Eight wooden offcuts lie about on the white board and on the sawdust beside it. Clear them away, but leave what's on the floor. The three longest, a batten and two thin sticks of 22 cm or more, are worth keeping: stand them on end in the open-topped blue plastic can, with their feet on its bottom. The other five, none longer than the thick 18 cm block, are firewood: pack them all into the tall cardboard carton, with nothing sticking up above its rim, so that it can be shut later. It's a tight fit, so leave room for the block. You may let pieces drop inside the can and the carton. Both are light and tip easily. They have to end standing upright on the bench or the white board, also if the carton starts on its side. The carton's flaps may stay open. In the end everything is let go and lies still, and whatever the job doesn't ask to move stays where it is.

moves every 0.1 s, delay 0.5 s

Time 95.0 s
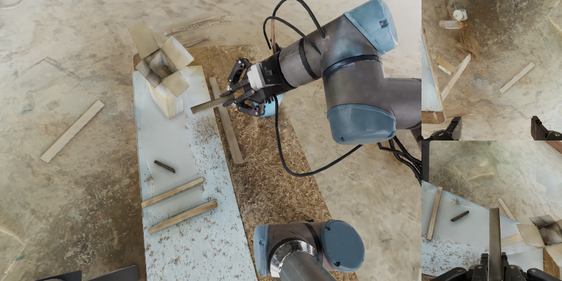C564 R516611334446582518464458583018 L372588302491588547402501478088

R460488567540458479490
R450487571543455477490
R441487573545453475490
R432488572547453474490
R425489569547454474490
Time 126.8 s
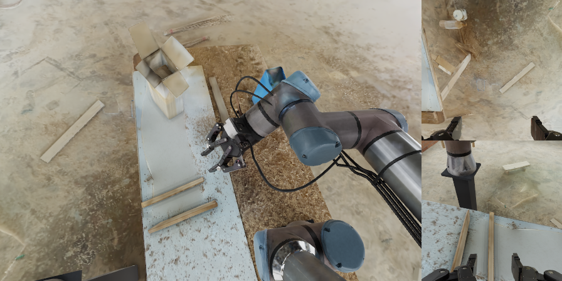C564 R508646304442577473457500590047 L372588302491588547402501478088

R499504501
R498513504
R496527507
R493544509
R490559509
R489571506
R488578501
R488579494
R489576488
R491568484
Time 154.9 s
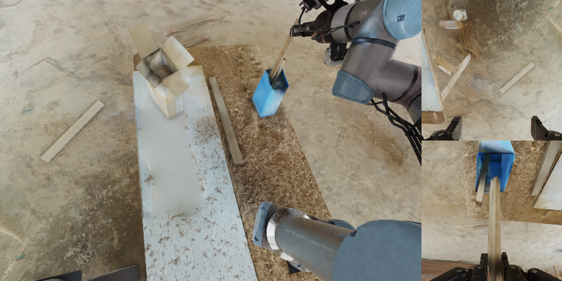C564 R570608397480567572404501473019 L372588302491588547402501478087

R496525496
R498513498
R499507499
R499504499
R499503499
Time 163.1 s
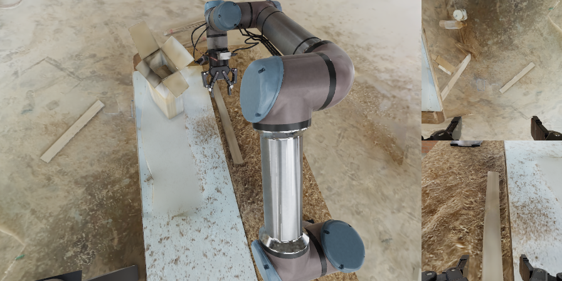C564 R524679388516577438403500475066 L372588302491588547402501478087

R501498501
R501498501
hold
hold
hold
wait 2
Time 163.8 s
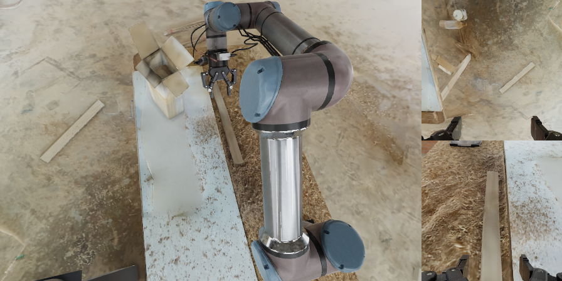C564 R524680388516577438403500475066 L372588302491588547402501478087

R502508494
R505523482
R507531475
R507527477
R505519483
R503511490
R501505495
R501502497
R500501498
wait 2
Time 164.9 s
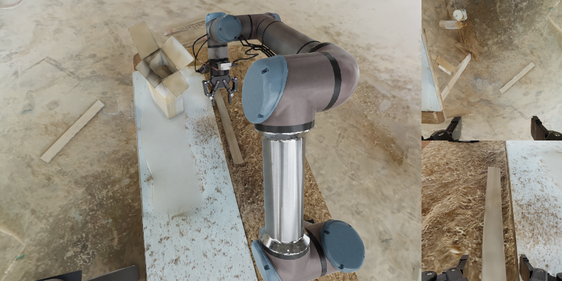C564 R526686383516577438403500475066 L372588302491588547402501478087

hold
hold
hold
R500500501500500499460
R500500501500500499460
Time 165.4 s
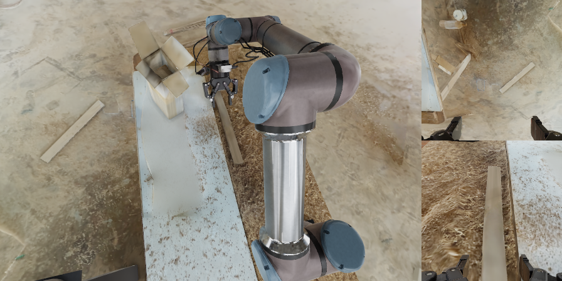C564 R526687382516577438403500475066 L372588302491588547402501478087

R500500501500500499460
hold
R500501500499500500460
R500502499499500500461
R500502499499500500466
R500502499499500500466
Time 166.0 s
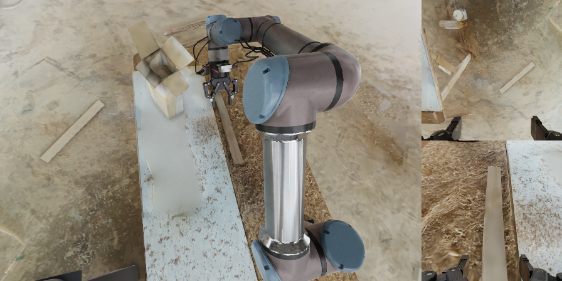C564 R526687382516577438403500475066 L372588302491588547402501478087

R500502499500500500466
hold
hold
hold
hold
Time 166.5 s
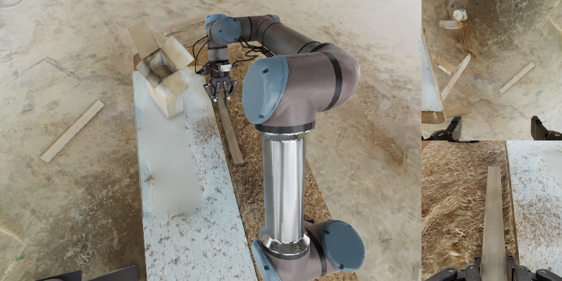C564 R526687382516577438403500475034 L372588302491588547402501478087

R502487499
R504474499
R511452499505501502490
R518432501511501504490
R525419502518501507490
R530414501524501509490
R524432501520501507490
R526431500522501508490
R528430500524501508490
R532423501527502509490
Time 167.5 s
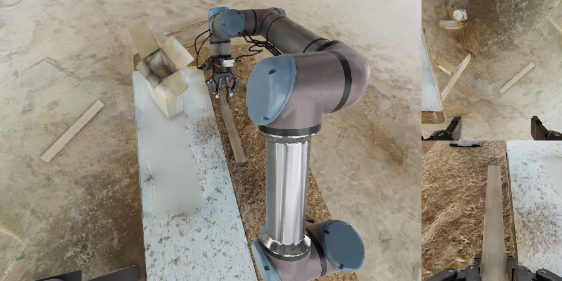C564 R528678382515579440403500476034 L372588302491588547402501478087

R536417501530502510490
R528434501523501508490
R530433500524501508490
R531431500525501508490
R535424501527501509490
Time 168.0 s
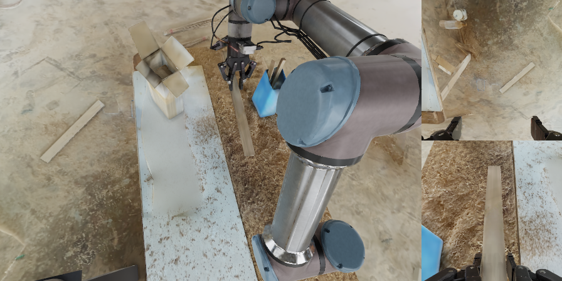C564 R536656383507591459403497476034 L372588302491588547402501478087

R538417501530502510490
R530435500523501508490
R531433500524501508490
R532431500525501508490
R536424501527501509490
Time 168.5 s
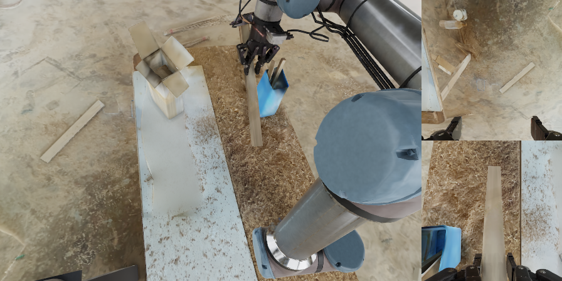C564 R545635384498599484403494477034 L372588302491588547402501478087

R539418501530502510490
R531435500523501508490
R532433500524501508490
R533431500525501508490
R537424500528501509490
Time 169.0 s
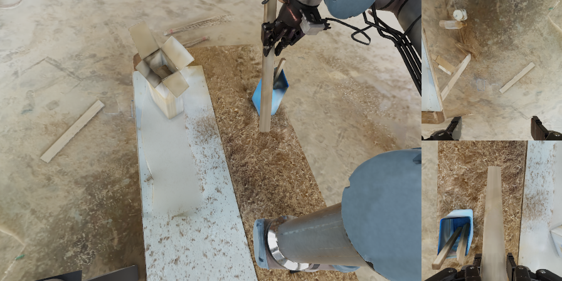C564 R555614385488599510403491476034 L372588302491588547402501478087

R540417500530502510490
R532435499524501507490
R522454499517501505490
R512473498510500502490
R506486498505500501490
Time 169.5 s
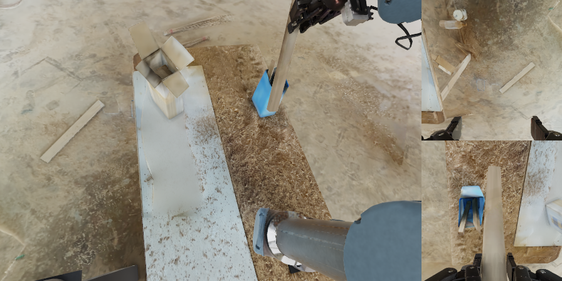C564 R565593385479591535404487475034 L372588302491588547402501478087

R503493499
R501496499
R500498499
hold
hold
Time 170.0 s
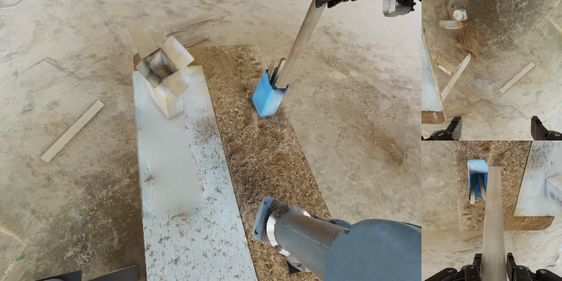C564 R573576386473580554405486473034 L372588302491588547402501478087

hold
hold
hold
R500502501501500500490
R501505502505500499490
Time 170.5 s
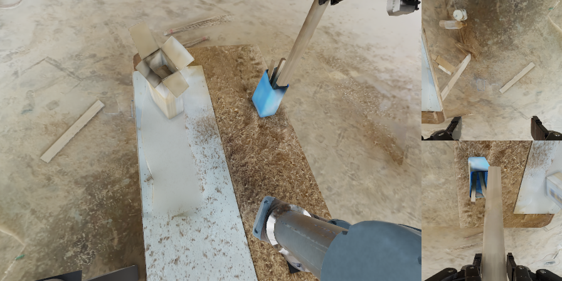C564 R574575386473579555405486472034 L372588302491588547402501478087

R501509503511500497490
R500512503516500496490
R500514501519500495490
R499514499520500495490
R499511498517500496490
R499508497512500497490
R500504498507500498490
R500502499504500499490
hold
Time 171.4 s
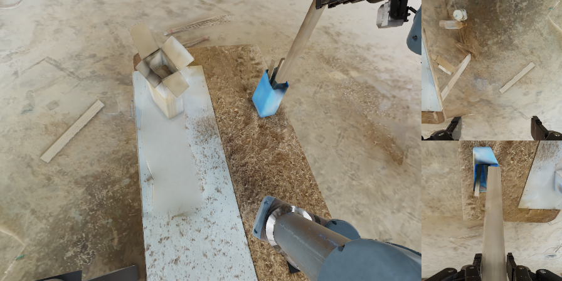C564 R574578386475573564405492471034 L372588302491588547402501478087

hold
hold
hold
hold
hold
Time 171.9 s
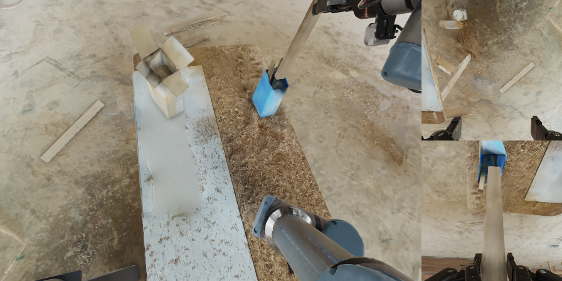C564 R573580386477565572404498470034 L372588302491588547402501478087

R501505501
R504521503
R506545506501500499490
R509571506502500498490
R509594503503500497490
R507608496504500497490
R504614488505500497490
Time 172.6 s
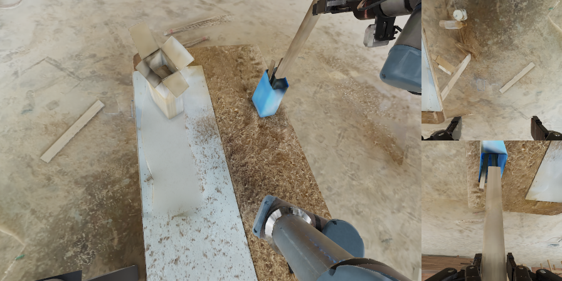C564 R573580386477564573404499471034 L372588302491588547402501478087

R500609480504500497490
R497594476504500497490
R495572477503500498490
R496547483
R497528489
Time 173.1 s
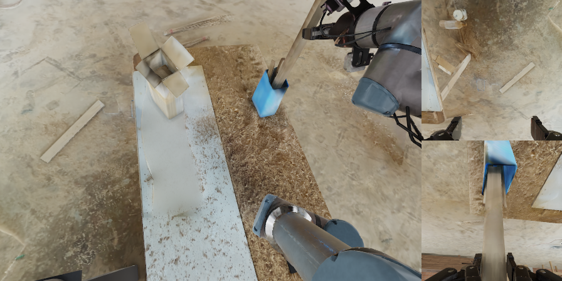C564 R576601387478563574404501471034 L372588302491588547402501478087

R498515494
R499508497
R499504499
R500502499
hold
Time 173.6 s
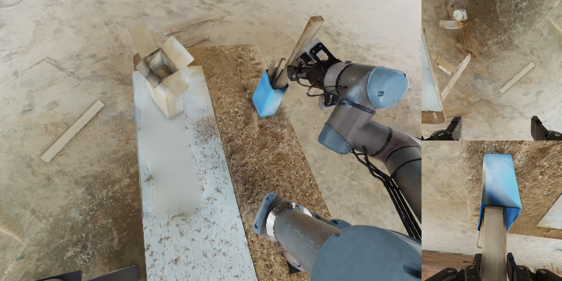C564 R576627381479561577404505471034 L372588302491588547402501478087

hold
hold
hold
hold
R500500500500500500514
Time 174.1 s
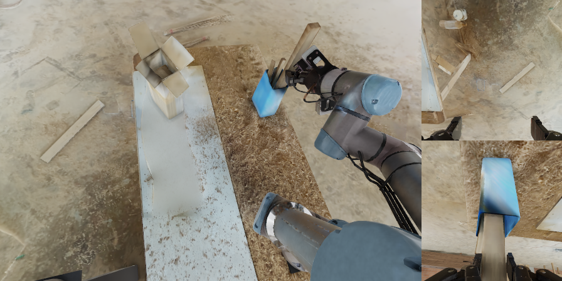C564 R575629380480560577404505471034 L372588302491588547402501478087

R500500500500500500514
R500499501500500500514
R500499501500500500514
R500499501500500500511
hold
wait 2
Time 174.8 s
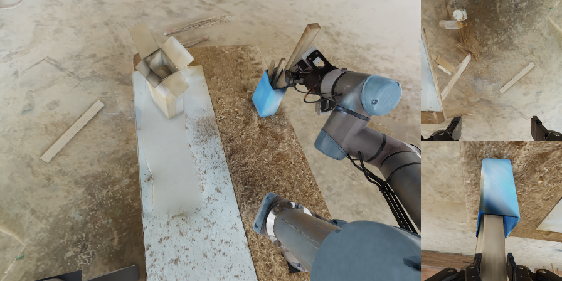C564 R575630380479560577404505471035 L372588302491588547402501478087

hold
hold
hold
hold
R502490490
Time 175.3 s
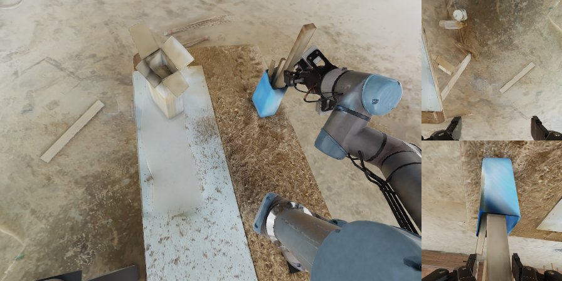C564 R575629380479560577404505471048 L372588302491588547402501478087

R504480482
R508462467
R511449456
R513438448500500500510
R513432442500500500510
R510447454501500500510
R506463468501500500510
R502479481
R500489491
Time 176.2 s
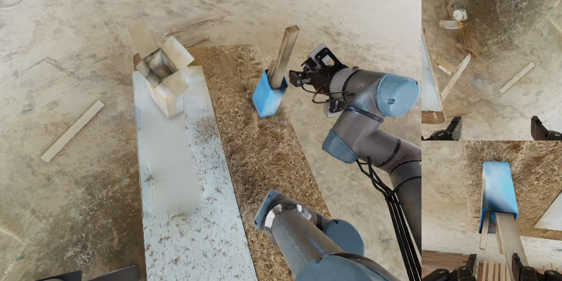C564 R577622374479561577404504471048 L372588302491588547402501478087

R500494496
R500497498
R500498499
hold
hold
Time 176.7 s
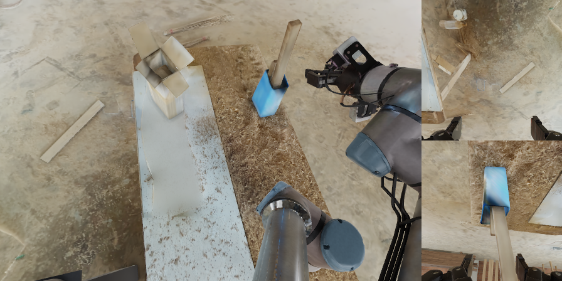C564 R580608362479561577404504471058 L372588302491588547402501478087

hold
hold
hold
hold
hold
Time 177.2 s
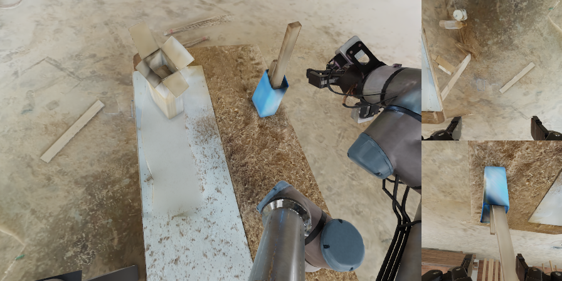C564 R580607361479560577404505471058 L372588302491588547402501478087

hold
hold
hold
hold
hold
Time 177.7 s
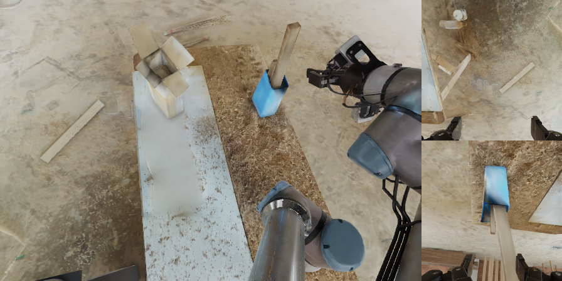C564 R580607361479560577405505471058 L372588302491588547402501478087

hold
hold
hold
hold
hold
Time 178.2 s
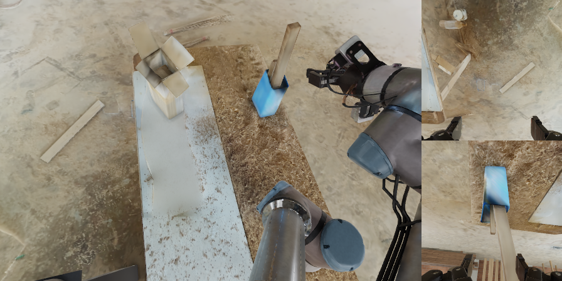C564 R580607361479560577404505471058 L372588302491588547402501478087

hold
hold
hold
hold
hold
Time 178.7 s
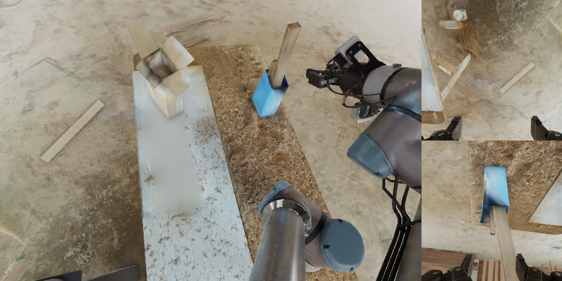C564 R580607361479560577404505471058 L372588302491588547402501478087

done
